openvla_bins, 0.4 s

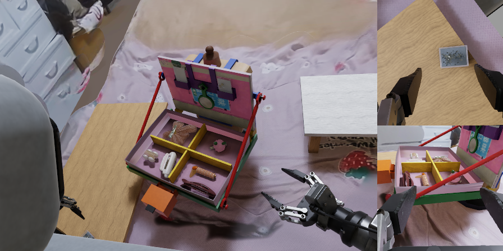R 197 131 667, -60 -33 73, 68 -69 25, 75. L -335 295 847, 45 69 57, -64 69 -33, 60. Camera 860, -22 -64 -74

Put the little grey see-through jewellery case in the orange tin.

128 128 128 128 128 128 192 122 130 128 121 121 133 154
